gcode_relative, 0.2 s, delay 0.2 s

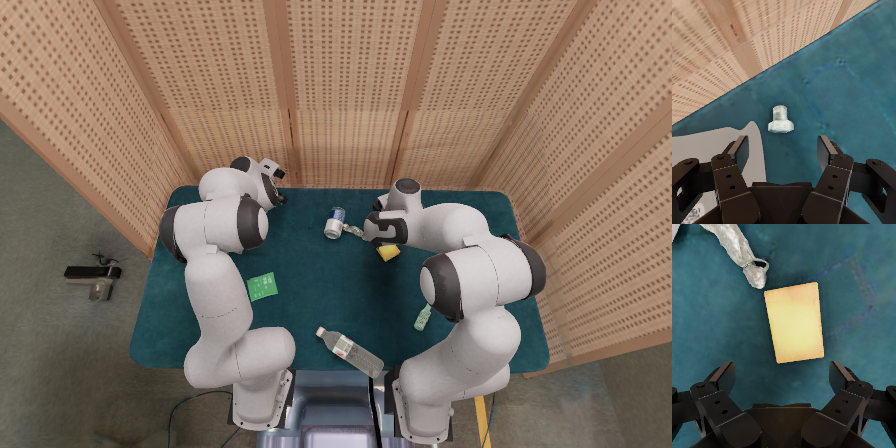R 458 -131 104, -4 2 -100, 44 -90 -4, 85. L 631 300 77, 30 -17 -94, -48 -88 1, 61. Camera -134 34 1268, 49 2 -87, 7 -100 2

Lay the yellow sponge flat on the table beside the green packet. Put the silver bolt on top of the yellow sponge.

T1 G91 G1 X3.5 Y1.3 Z-5.3 A0.2 B-0.2 C1.5 S85.0
T2 G91 G1 X0.0 Y0.0 Z0.0 A0.0 B0.0 C0.0 S61.3
